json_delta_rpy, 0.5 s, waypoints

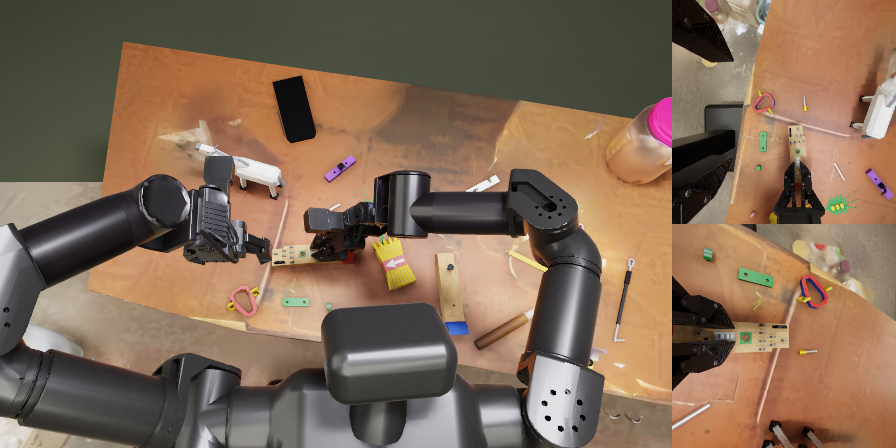R 374 86 70, -4 50 -87, 100 8 0, 14. L 291 240 292, 0 1 -100, 0 -100 -1, 103. Camera 13 58 1315, 32 -1 -95, -1 -100 1

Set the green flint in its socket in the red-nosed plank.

{"right": {"position": {"x": 1.8, "y": -1.2, "z": 22.4}, "rotation": {"roll": -0.1, "pitch": -0.2, "yaw": 0.1}, "grip": 0.35}, "left": {"position": {"x": 0.1, "y": 0.1, "z": 0.1}}}
